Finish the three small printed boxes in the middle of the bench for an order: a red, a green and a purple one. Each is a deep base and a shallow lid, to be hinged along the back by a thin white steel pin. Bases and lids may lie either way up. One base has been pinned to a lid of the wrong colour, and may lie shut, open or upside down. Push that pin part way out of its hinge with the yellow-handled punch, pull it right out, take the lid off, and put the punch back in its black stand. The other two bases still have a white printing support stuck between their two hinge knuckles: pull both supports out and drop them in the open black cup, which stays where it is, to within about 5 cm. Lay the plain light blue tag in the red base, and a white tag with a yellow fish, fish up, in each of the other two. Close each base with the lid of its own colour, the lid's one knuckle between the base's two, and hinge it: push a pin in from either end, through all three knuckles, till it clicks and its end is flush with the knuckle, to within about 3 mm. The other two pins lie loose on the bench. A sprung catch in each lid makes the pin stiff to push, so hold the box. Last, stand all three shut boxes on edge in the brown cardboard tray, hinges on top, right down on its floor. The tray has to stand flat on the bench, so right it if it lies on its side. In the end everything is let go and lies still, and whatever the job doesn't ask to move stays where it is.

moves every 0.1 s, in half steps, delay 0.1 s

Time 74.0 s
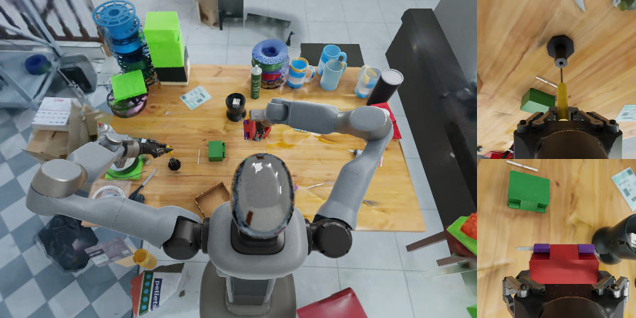C561 R512779442470590531494465594094e601671372 L422771414556571543439500579017e385657314

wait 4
L498502496
L494506494
L494510494
L494512494498500502490
L496514496
L498514498
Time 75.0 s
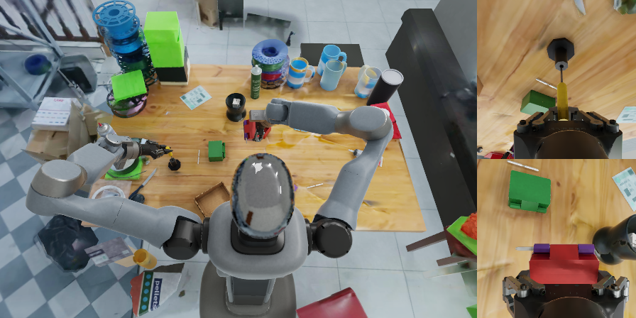C561 R512779442470590531494466594094e601671372 L421773413556571543439500579017e385658314

L500514500
L500512500
L498506500
hold
hold
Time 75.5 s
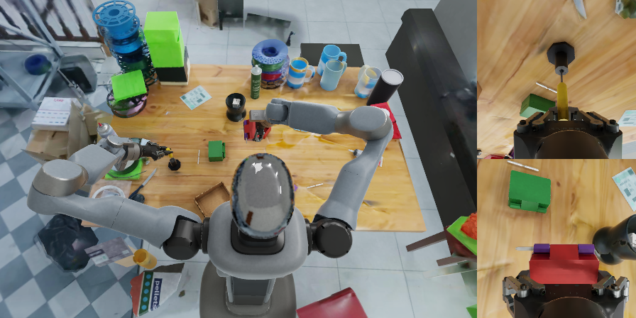C561 R512779442470590531494466594094e601671372 L421775413555571543439500579017e384659315

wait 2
L500512500
L500524500
L500532498
L500534500
L500526500
L500518500
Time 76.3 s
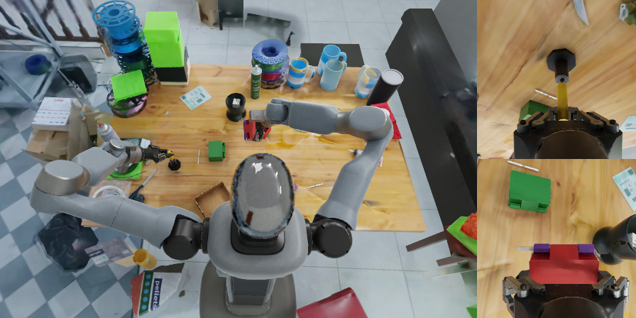C561 R512779442470590531494466594094e601671372 L421782413555571543439500579017e383663317

L500508502
hold
hold
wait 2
L498500500500500500523
L500500500500500500523
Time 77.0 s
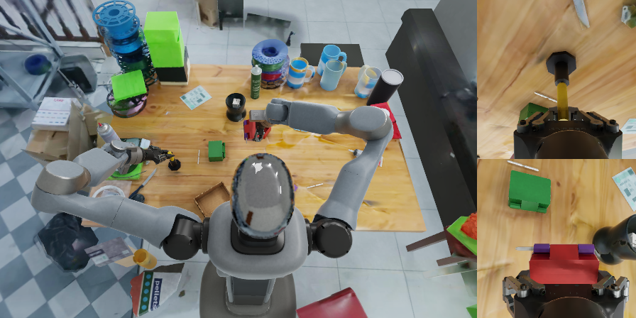C561 R512779442470590531494466594094e601671372 L421783413555571543439500579019e382664317

L500500500500500500519
L500502498500500500506
L502502498
hold
hold
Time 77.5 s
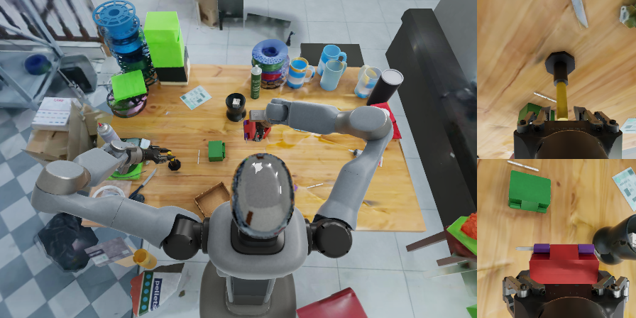C561 R512779442470590531494466594094e601671372 L420783413555571543439499579039e382663317

L502500498
hold
L494490490
L485480485
L475462479
L469452474
L487454479494492492478
L509460484489486487478
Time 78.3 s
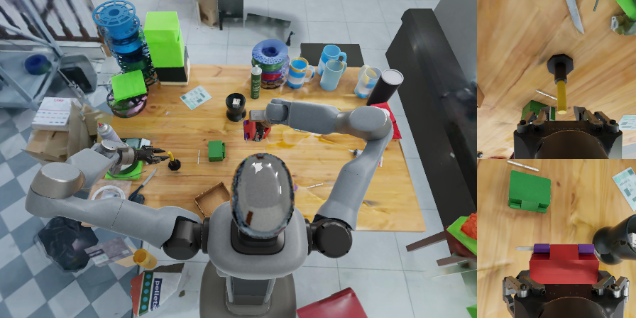C561 R512779442470590531494466594094e601671372 L415775409556571543438501578036e384658312

L542470492481478481485
L560478499475470473500
L580480502468464466500
L586482504462458462500e504494508
L588482504462460460500e504498510
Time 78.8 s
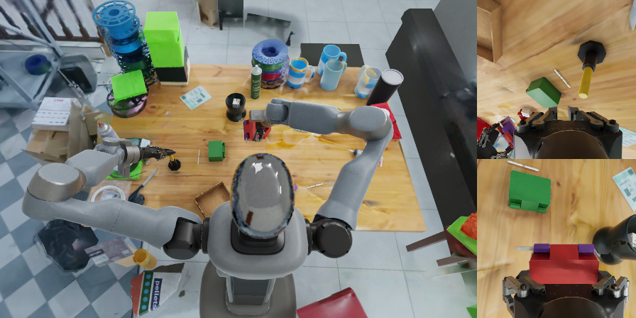C561 R512779442470590531494466594094e601671372 L430768409560566545422538549018e386655311

L584486502460460460500
L582488504458460460500
L582488502458462458500
L576490500458466460500
L570494501460468462500
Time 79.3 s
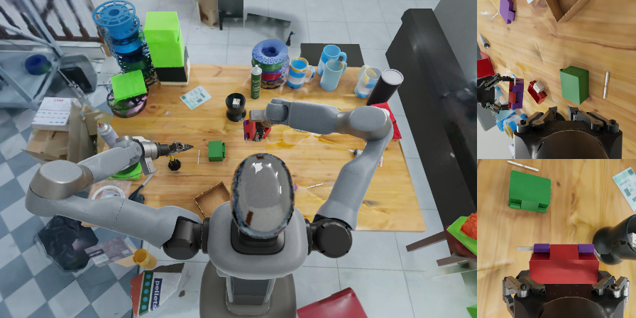C561 R512779442470590531494466594094e601671372 L448764411566560545432574502018e386656314

L568494503458466462500
L568496501454466460500
L568496501454468460500
L566498501452468460500
L562500501454470462500
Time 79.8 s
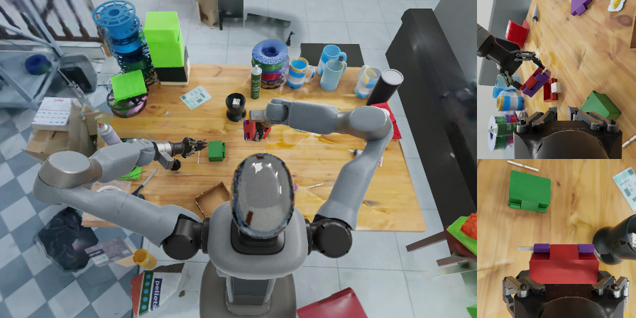C561 R512779442470590531494466594094e601671372 L464762413572552546471583452018e387657321

L558502501456474464500e497522526
L556504501454474462500e489534523
L556500503452472458500
L554504503448472458500
L552508503448474460500e491540524
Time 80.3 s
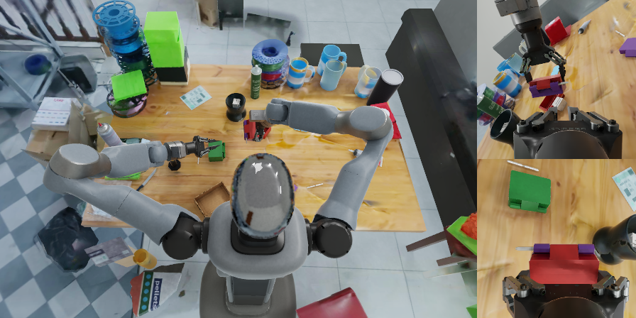C561 R512779442470590531494466594094e601671372 L479762415577544546516555418018e388662330

L550508504450476460500e481552517
L544506508448474458500
L540508508450476462500
L536512508452480464500
L534512508448480462500e495546522
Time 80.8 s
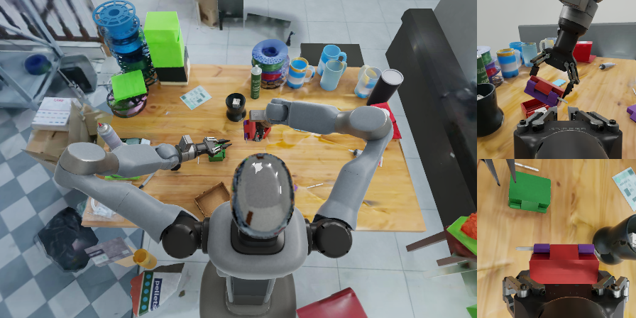C561 R512779442470590531494466594094e601671372 L491763417582536545548500412018e387671337

L535514510446480463500e493550520
L532514508446480461500
L530518509444482461500
L526522509444484463500
L525520511446484463500
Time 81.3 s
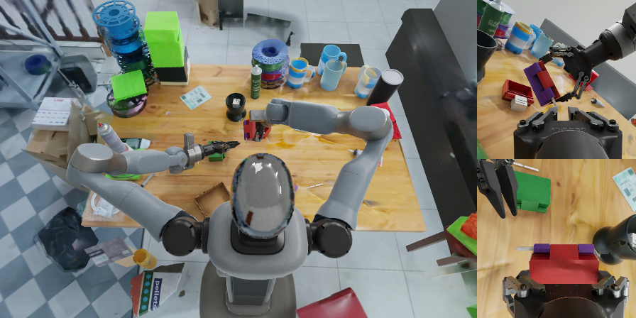C561 R512779442470590531494466594094e601671372 L499767419586528543551441438018e387682343

L516522509454486468500
L512522507461490474500
L506516506473494483500
L502510506486496491500e498520500
L500504504494498496500e496514496
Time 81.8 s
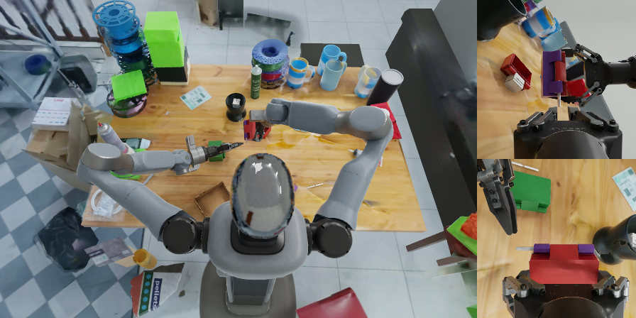C561 R512779442470590531494466594094e601671372 L503771421588523542538413468018e388690348

L496502504
L498500502
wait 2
L504502506
L508504510
L519506515500500502500
L525508519
